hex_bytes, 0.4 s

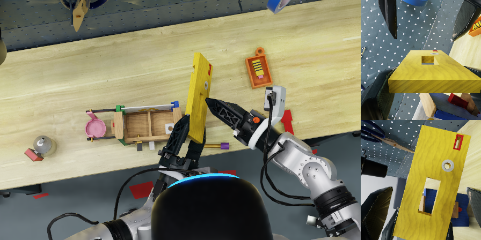R 70 893 181, -75 24 62, 39 92 12, 80. L 26 909 142, 38 -4 93, 42 90 -13, 70. Camera 1029, 0 99 17, 100 0 0

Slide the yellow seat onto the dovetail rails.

88D71A8158B683F48004E7D077B7695EB86855CA4E
